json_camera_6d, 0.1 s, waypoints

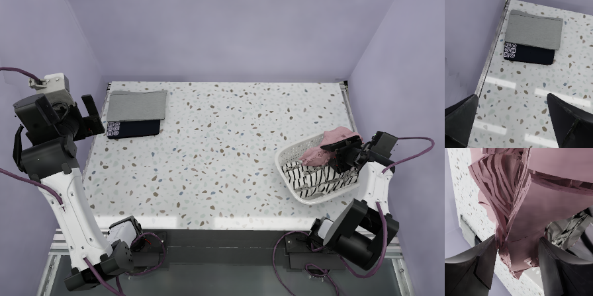R 369 19 934, -16 -23 96, 34 90 28, 49. L -384 -72 718, -23 -50 84, 96 -23 12, 86. Camera 970, 0 -49 -87
{"right": {"position": [0.369, 0.019, 0.934], "rotation": [0.928, -0.367, 0.065, 0.337, 0.900, 0.276], "gripper": 0.049}, "left": {"position": [-0.384, -0.072, 0.718], "rotation": [-0.132, -0.835, -0.535, 0.965, -0.232, 0.124], "gripper": 0.086}}

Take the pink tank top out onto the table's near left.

{"right": {"position": [0.368, 0.014, 0.932], "rotation": [0.922, -0.381, 0.065, 0.346, 0.889, 0.301], "gripper": 0.009}, "left": {"position": [-0.384, -0.071, 0.718], "rotation": [-0.120, -0.833, -0.540, 0.967, -0.222, 0.127], "gripper": 0.086}}
